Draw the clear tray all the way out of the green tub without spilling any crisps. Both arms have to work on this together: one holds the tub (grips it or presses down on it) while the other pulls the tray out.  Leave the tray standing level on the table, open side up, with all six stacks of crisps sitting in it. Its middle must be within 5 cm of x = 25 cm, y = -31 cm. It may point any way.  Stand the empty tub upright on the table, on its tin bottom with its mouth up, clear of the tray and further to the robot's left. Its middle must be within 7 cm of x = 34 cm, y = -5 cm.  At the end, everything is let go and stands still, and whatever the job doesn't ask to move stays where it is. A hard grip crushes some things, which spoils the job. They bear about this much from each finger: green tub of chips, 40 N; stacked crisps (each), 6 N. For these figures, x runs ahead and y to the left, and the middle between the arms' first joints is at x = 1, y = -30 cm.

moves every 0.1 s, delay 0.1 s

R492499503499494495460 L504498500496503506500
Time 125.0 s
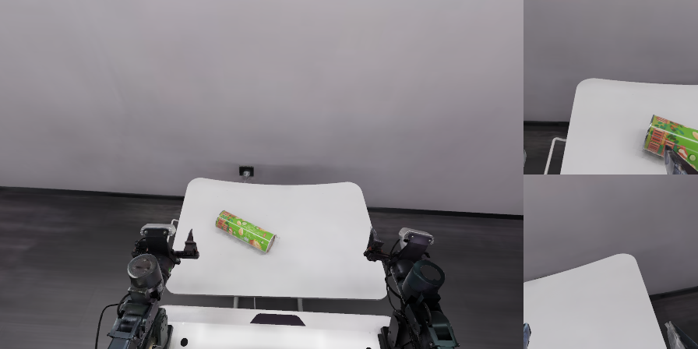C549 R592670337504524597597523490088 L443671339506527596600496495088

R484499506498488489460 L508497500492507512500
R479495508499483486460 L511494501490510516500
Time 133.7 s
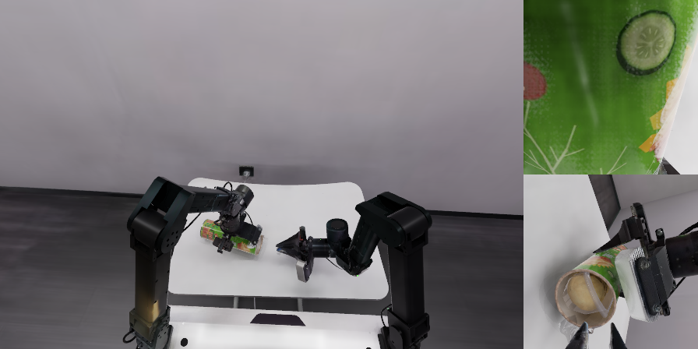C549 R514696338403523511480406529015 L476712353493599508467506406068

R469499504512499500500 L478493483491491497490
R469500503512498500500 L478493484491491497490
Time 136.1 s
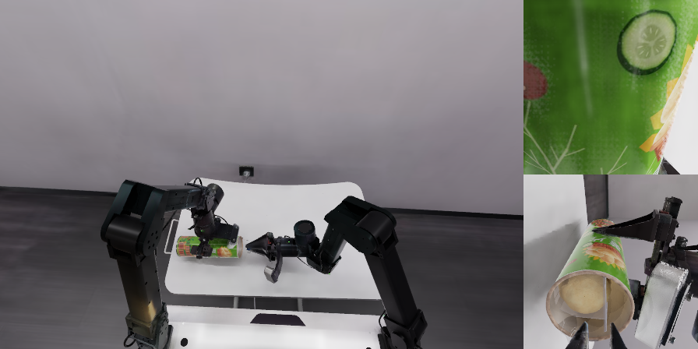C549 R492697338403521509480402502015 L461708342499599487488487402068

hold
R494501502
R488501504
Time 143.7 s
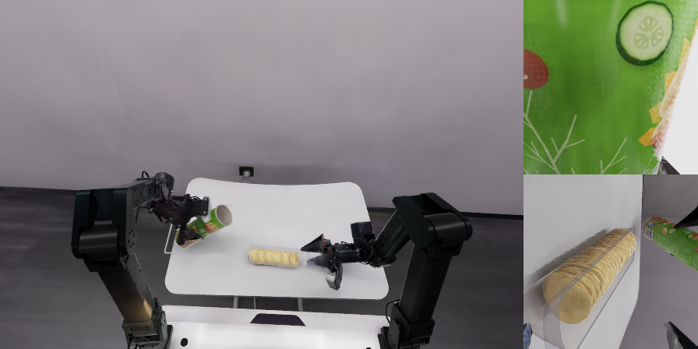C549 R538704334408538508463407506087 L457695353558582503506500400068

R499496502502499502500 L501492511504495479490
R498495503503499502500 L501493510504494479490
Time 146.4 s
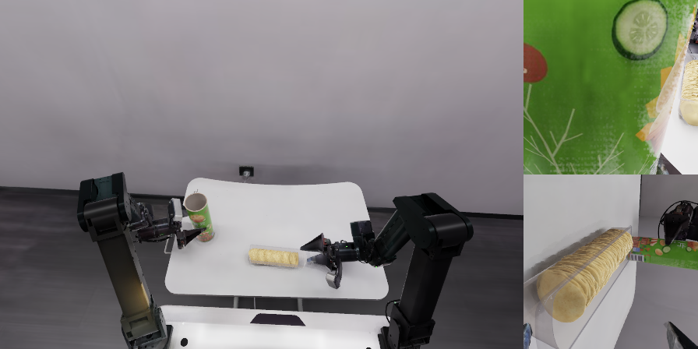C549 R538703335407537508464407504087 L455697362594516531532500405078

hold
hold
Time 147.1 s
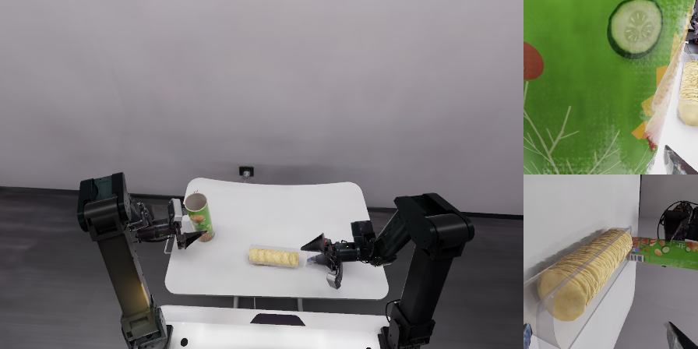C549 R539703335407536508464407504087 L454696362593516532532499405087

R516500497 L478495490500496500500
R515492498499502497500 L481490490500496500500
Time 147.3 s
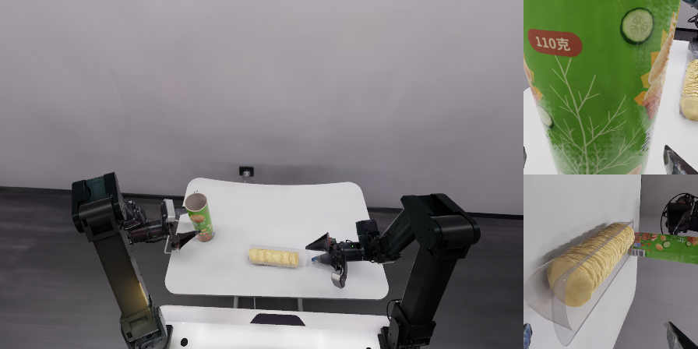C549 R543703335407537509464407504087 L449695361592516535536500407087

R515485500499506494500 L481486490500495500500
R515482503498508492500 L481483490500494500500
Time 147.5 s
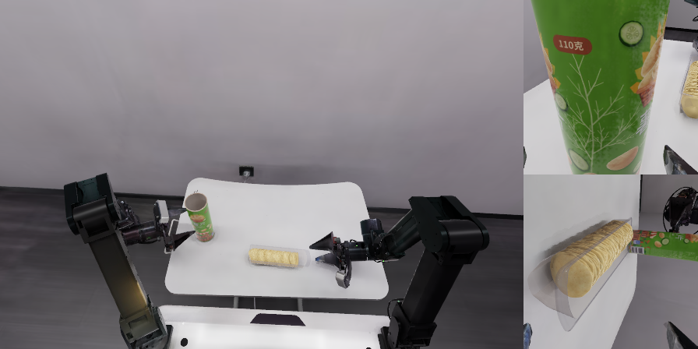C549 R545700335408538511463407504087 L445693359591515538539500408087

R517484504497510490500 L480480491500494501500
R511493501496507493500 L488488494500496501500
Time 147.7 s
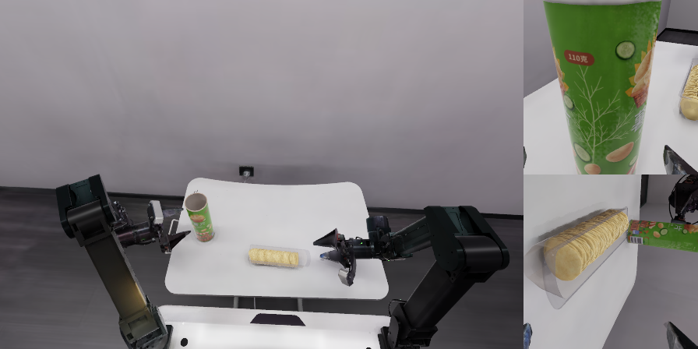C549 R548696336410542516459409506087 L442690358589515542542500409087

R505501499496503496500 L497496497
R502505499497501498500
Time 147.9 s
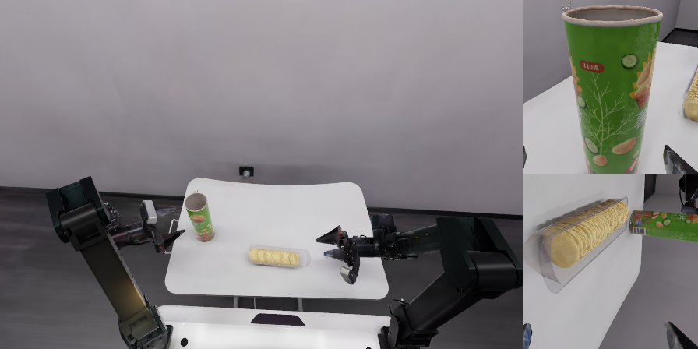C549 R550694336412544519456410508087 L439688357588516545546501411087

R502503500
R502503501
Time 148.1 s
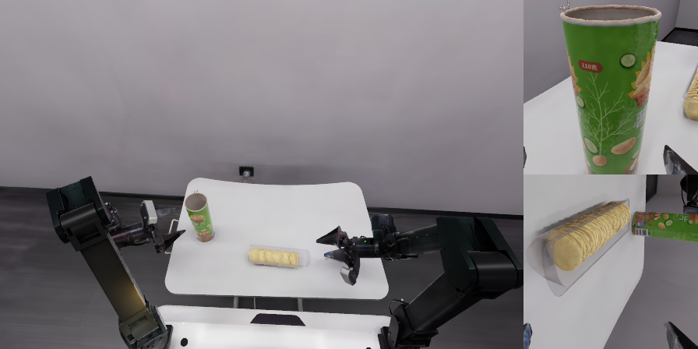C549 R550694336413545518456411510087 L439688357588516545546501411087

R501503501
R501502500
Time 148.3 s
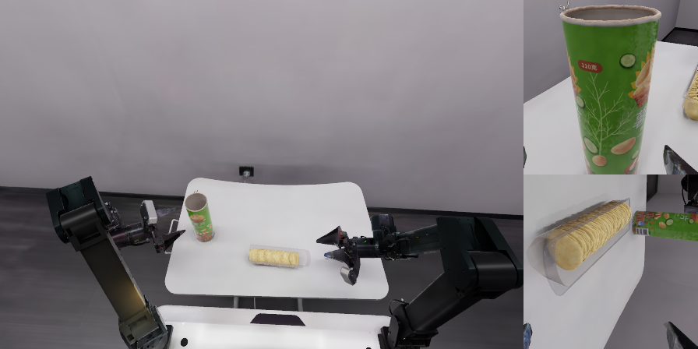C549 R550694336413545518456411510087 L439688357588516545545501411087

hold
hold
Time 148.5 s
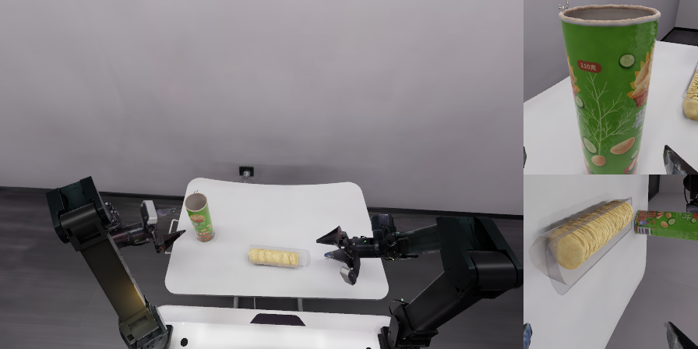C549 R550695336413546519455411511087 L439688357588516545545501411087

hold
hold
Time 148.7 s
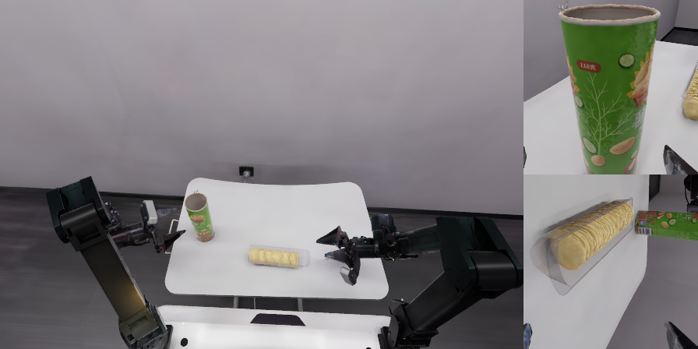C549 R550695336413546518455411511087 L439688357588516545545501411087

hold
hold
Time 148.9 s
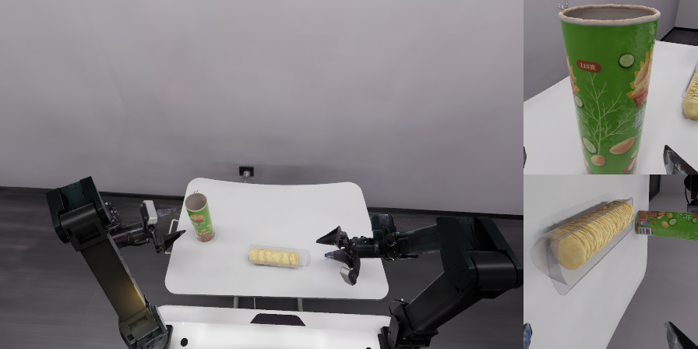C549 R550695336413546518455411511087 L439688357588516545545501411087

hold
hold
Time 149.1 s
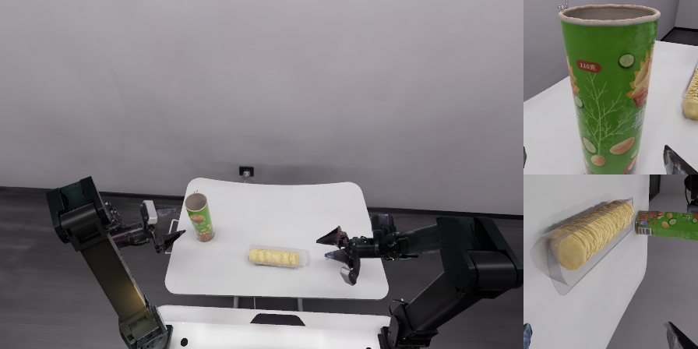C549 R550695336413546518455411511087 L439688357588516545545501411087

hold
hold
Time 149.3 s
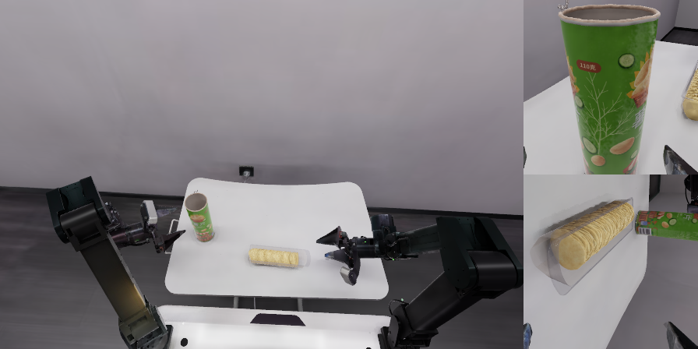C549 R550695336413546518455411511087 L439688357588516545545501411087

hold
hold
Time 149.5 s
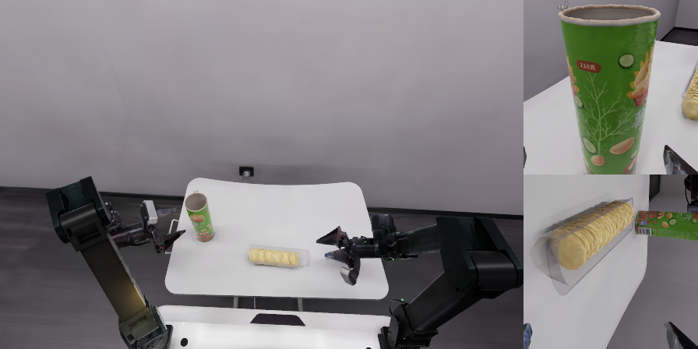C549 R550695336413546518455411511087 L439688357588516545545500411087

hold
hold
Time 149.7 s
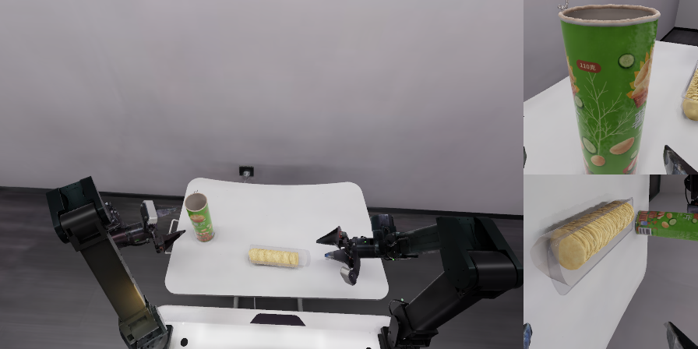C549 R550695336413546518455411511087 L439688357588516545545500411087

done
